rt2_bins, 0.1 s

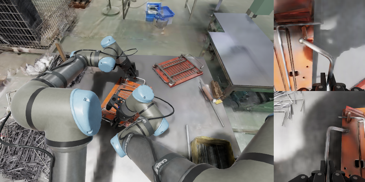R 458 96 75, -2 52 -85, 95 -26 -18, 8. L 797 0 68, 4 -46 -89, 95 -27 18, 8. Camera 159 -50 768, 60 4 -80, 6 -100 0

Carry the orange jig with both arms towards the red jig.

0 124 114 128 128 128 128 255 124 114 128 128 128 128 254
